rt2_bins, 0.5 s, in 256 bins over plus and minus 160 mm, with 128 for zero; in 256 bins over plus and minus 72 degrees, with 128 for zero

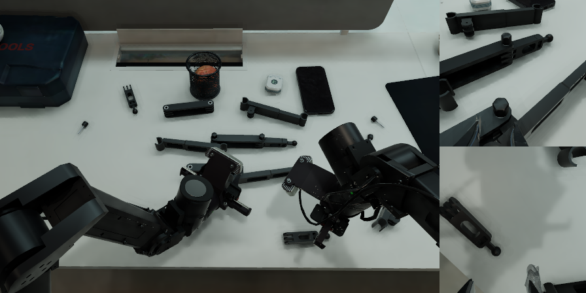R 255 -195 107, 16 5 -99, 84 -53 11, 34. L 357 -13 42, 78 -48 -40, -53 -85 -1, 23. Camera 11 -12 724, 52 4 -85, 6 -100 -1

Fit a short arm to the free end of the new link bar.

0 112 160 91 123 141 182 149 105 186 168 139 141 141 186
